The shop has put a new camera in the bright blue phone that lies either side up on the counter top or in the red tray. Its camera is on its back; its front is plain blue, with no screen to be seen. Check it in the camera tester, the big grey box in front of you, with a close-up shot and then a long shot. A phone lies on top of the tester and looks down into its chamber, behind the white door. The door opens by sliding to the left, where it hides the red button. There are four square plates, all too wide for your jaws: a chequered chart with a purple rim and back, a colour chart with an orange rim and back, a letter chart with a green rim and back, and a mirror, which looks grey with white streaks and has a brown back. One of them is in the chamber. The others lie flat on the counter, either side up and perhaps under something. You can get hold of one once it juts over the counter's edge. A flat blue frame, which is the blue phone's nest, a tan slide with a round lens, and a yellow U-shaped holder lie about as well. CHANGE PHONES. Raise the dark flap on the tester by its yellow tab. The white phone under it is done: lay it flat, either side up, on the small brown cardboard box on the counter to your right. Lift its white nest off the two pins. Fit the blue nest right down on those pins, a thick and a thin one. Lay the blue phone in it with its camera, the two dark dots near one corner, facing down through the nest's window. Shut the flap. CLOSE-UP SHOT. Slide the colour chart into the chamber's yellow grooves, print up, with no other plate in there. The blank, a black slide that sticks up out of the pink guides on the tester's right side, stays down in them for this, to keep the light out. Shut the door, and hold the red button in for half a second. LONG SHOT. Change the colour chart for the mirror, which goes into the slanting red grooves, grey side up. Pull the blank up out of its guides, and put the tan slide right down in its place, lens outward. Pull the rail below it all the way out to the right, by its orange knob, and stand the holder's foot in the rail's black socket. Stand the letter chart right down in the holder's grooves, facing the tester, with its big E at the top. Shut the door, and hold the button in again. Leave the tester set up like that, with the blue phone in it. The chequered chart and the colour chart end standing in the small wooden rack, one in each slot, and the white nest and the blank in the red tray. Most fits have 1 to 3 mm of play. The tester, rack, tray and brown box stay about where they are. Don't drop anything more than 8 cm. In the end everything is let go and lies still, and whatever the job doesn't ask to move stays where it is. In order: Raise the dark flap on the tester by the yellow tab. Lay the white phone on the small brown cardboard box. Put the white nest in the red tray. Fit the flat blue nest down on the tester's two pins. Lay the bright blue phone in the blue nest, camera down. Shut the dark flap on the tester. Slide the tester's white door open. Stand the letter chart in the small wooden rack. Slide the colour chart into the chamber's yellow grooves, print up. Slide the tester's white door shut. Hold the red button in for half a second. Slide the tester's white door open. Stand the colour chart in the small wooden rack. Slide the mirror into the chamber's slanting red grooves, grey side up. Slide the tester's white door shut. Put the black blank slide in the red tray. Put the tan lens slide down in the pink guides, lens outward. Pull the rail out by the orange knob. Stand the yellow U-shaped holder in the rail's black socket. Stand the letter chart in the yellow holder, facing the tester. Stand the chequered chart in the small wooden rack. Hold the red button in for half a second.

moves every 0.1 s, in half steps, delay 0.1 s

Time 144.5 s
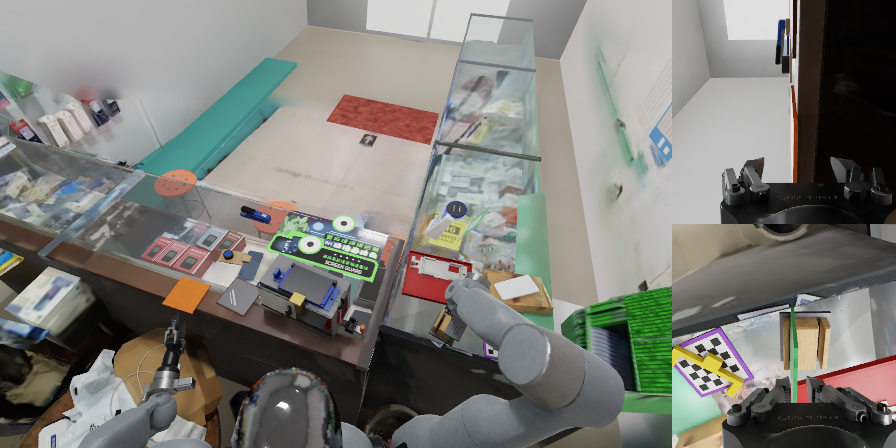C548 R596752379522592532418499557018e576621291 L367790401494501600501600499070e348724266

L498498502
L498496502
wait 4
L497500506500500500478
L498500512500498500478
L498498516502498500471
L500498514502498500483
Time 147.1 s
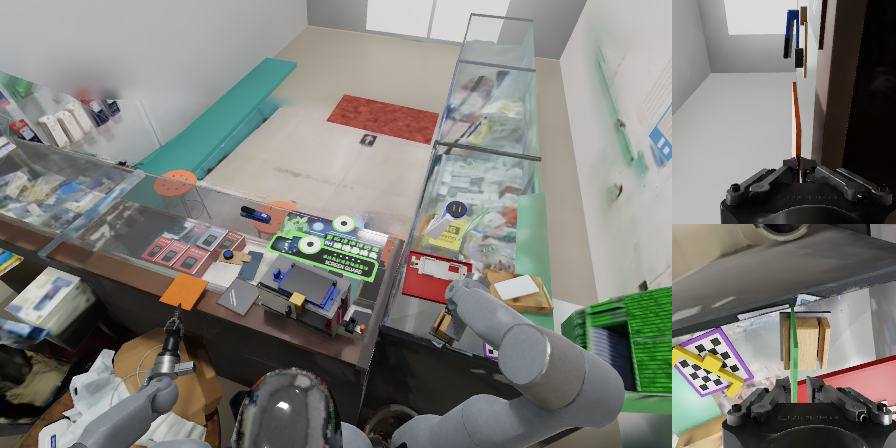C548 R596752379522592532418499557018e576621291 L366782411492500600500600500005e348724269

hold
hold
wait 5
L501488494493498493496
L504478485488496485496
L515460478483496480496
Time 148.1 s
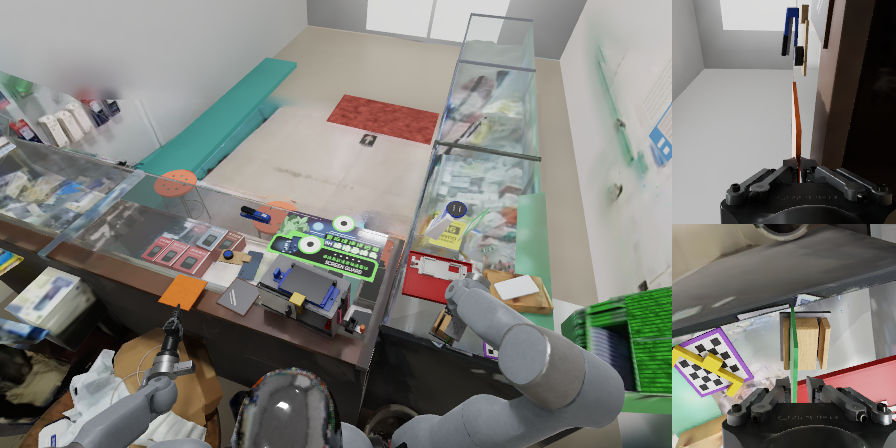C548 R596752379522592532418499557018e576621291 L365780409490506599506600495005e347715270

L522460469477494475496
L532452468476496473496
L538454465478498472496
L540460463476498473496
L539464461474498473496
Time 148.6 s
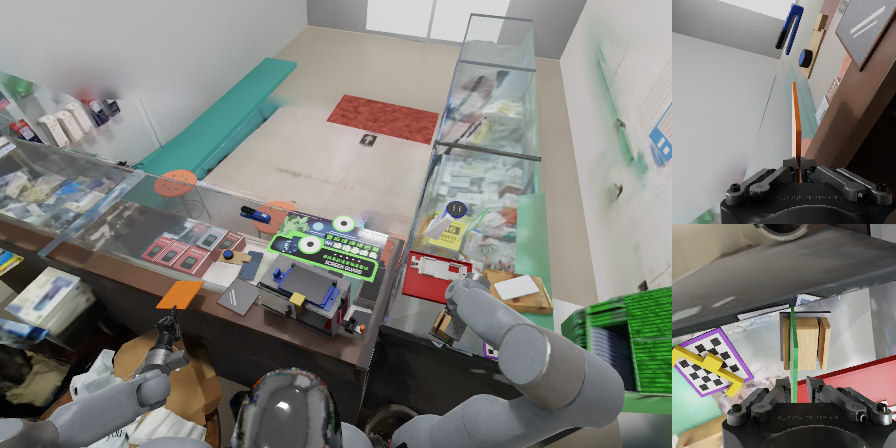C548 R596752379522592532418499557018e576621291 L369771400488530594531592475005e347681275

L544462462476498471496
L544466462478496470496
L546468462478496470496
L546468462476498471496
L546468462478498472496
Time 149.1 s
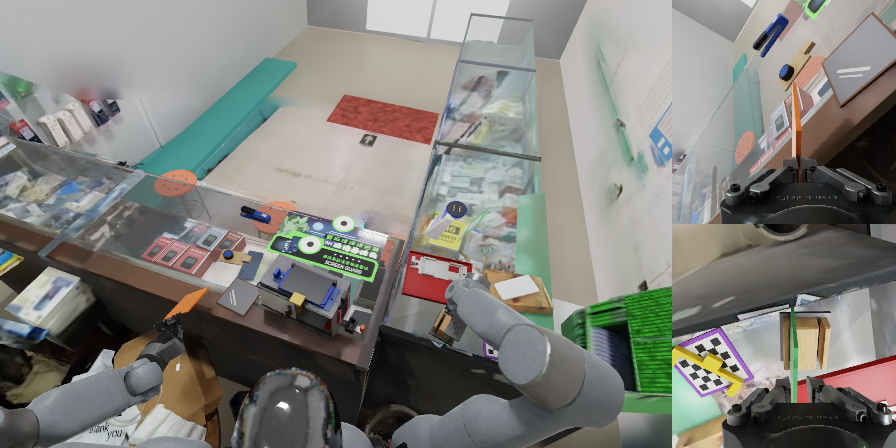C548 R596752379522592532418499557018e576621291 L379763390496554584555572457005e357655272

L546470464478498472496
L550474464478498470496
L550470468480496470496
L552472467482496470496
L552476467480498470496
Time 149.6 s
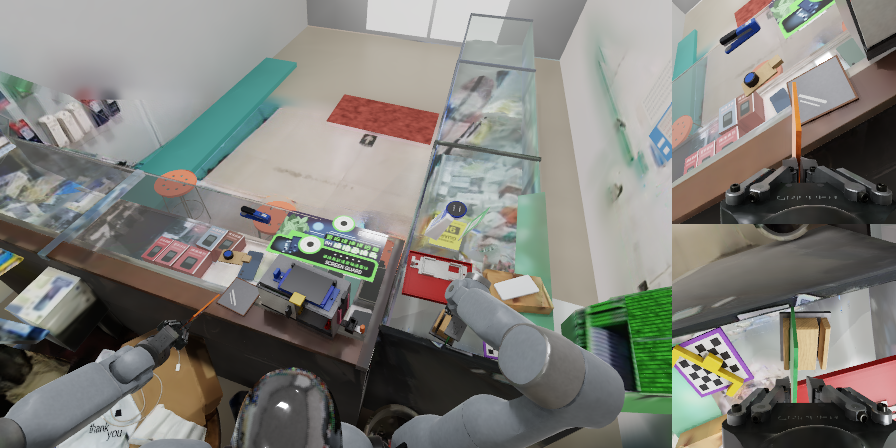C548 R596752379522592532418499557018e576621291 L392757380510569572573544447005e365644262

L553478469480498470496
L551478471482498470496
L553482471482496470496
L553484473482496470496
L555484473482498470496
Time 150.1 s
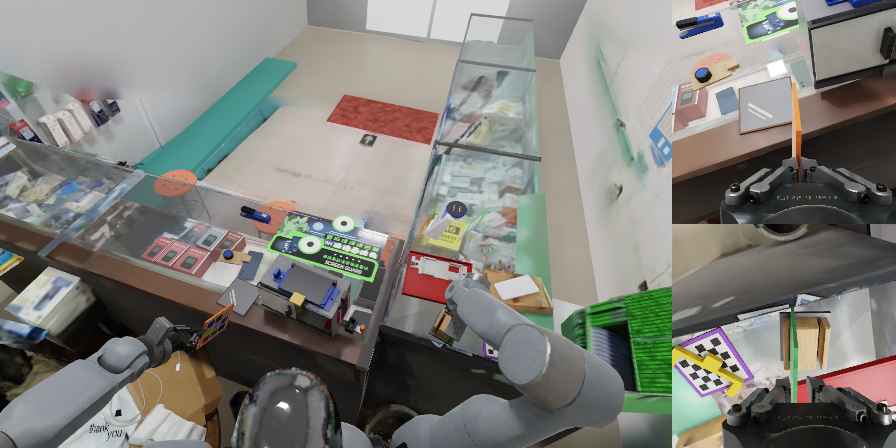C548 R596752379522592532418499557018e576621291 L408754370530576558582510444005e368642256

L555486475482496468496
L558490477484496468496
L557494475484496468496
L557496475484494468496
L558498477484494466496
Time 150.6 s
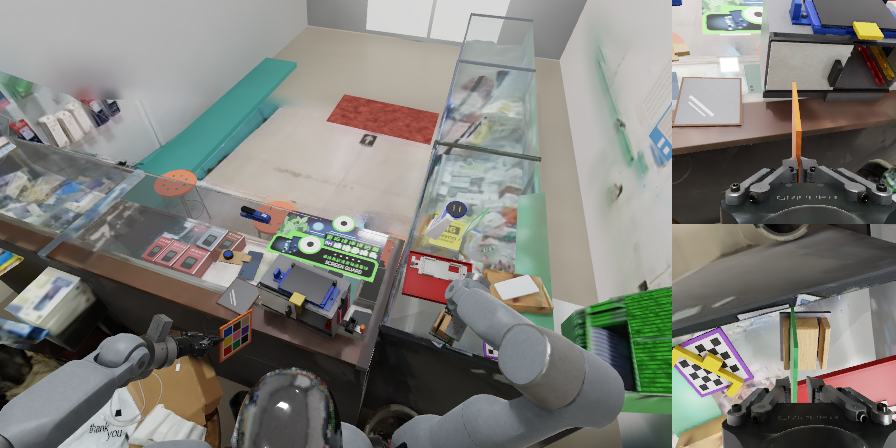C548 R596752379522592532418499557018e576621291 L423752363550573547582477448005e365646256

L560502476484496466496
L558506477484494466496
L558508479484494466496
L560508478484494466496
L558510481484492466496
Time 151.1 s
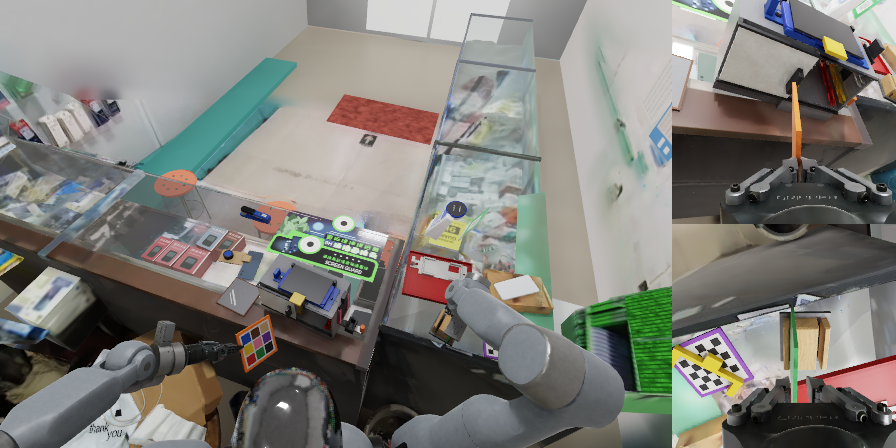C548 R596752379522592532418499557018e576621291 L438752357569560540572445458005e359654259

L556512483486492466496
L555516487485492464496
L553516489485490464496
L546518494486488466496
L544520495486488466496
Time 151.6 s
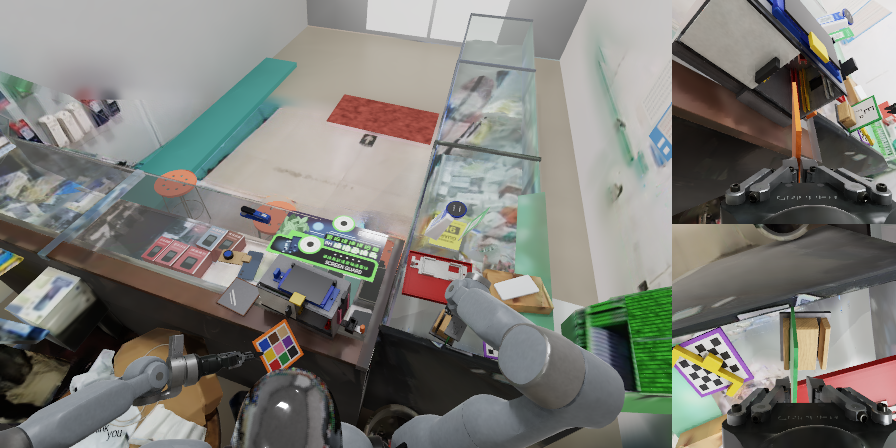C548 R596752379522592532418499557018e576621291 L452756354582541540554421472005e351669265

L540524499486488466496
L537526503488486465496
L531528508488484465496
L530532510488484465496
L522536517488484467496
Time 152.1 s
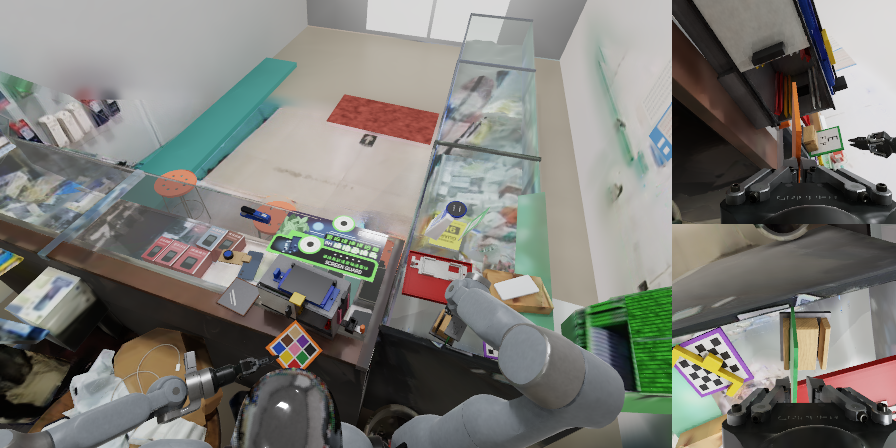C548 R596752379522592532418499557018e576621291 L462761355586519547528405487005e345689270

L517536520488484471496
L506526515492488483496
L503522512494490487496
L502520516496490484496
L501522512494492485496
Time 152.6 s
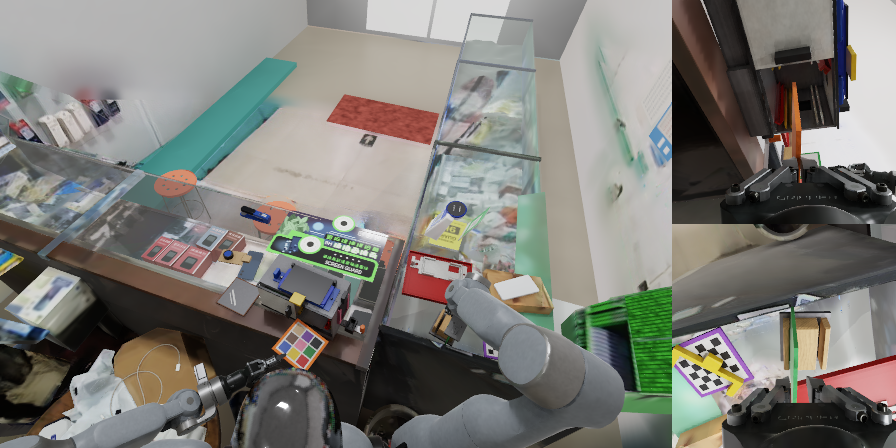C548 R596752379522592532418499557018e576621291 L466767359584506555510401495005e345707272

L499520512495492491496
L501516510497494492496
L501512508497494492496
L499514508497494494496
L501512506497496494496
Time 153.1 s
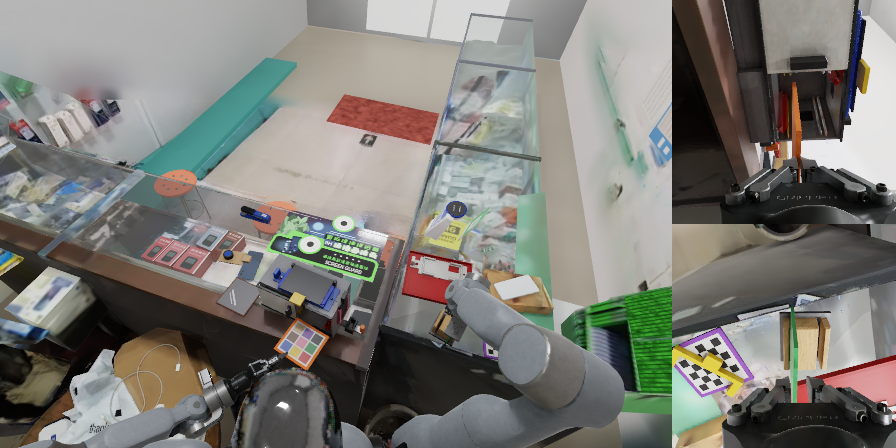C548 R596752379522592532418499557018e576621291 L466770361581501559503400499005e346715272

L501512506497496492496
L499512506497496494496
L498510502
L498504502
hold
